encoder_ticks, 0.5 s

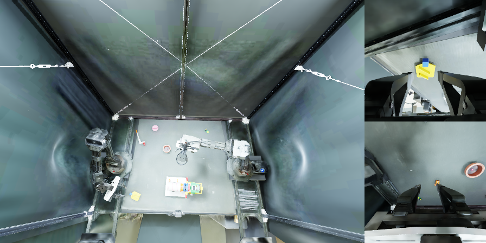R joints -14 20 -12 1 92 -84, 96 -62 173, -6 -19 -98, 30 93 -20, 43. L joints -100 -22 67 42 47 70, -188 385 67, -17 -47 -87, 94 -35 0, 38. Camera -196 16 1252, 43 -2 -90, 1 -100 3
1892,2275,1908,2059,3100,1090,43,909,1799,2816,2523,2580,2840,38

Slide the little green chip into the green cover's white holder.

1869,2283,1912,2061,3091,1124,43,909,1799,2816,2523,2580,2840,39
